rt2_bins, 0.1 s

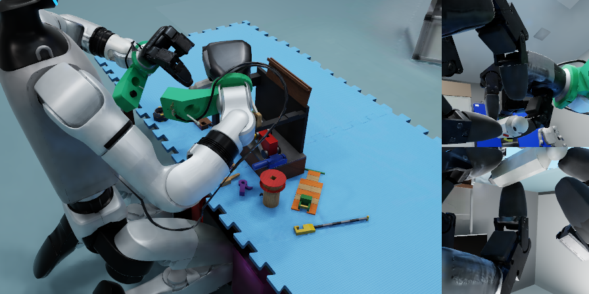R 291 -33 228, 35 58 -74, 5 77 63, 16, tips 7 75 124, 4 100 118, -42 46 51. L 247 -5 231, 47 -78 -41, 36 59 -72, 25, tips -5 -72 128, -6 -103 123, -46 -48 60. Camera -94 -681 655, 41 67 -62, 85 -53 0

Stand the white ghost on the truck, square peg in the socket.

0 131 125 128 132 131 124 255 128 128 128 128 128 128 128 128 128 131 125 129 129 125 131 168 128 128 128 128 128 128 128 128 128
